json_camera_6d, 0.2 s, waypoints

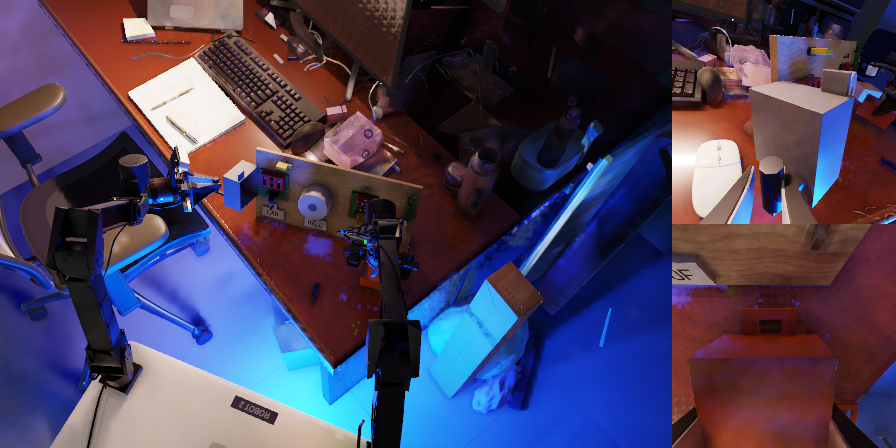R 101 100 1317, 5 33 94, 96 24 -14, 72. L -288 -96 1357, 94 -16 30, 33 64 -70, 20. Camera 1244, 0 -51 -86
{"right": {"position": [0.101, 0.100, 1.317], "rotation": [0.270, -0.914, 0.303, 0.961, 0.238, -0.138], "gripper": 0.072}, "left": {"position": [-0.288, -0.096, 1.357], "rotation": [0.081, -0.753, -0.653, 0.326, 0.639, -0.696], "gripper": 0.020}}

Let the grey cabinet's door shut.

{"right": {"position": [0.090, 0.095, 1.292], "rotation": [0.270, -0.946, 0.180, 0.959, 0.247, -0.142], "gripper": 0.031}, "left": {"position": [-0.277, -0.078, 1.339], "rotation": [0.081, -0.752, -0.654, 0.428, 0.618, -0.659], "gripper": 0.019}}
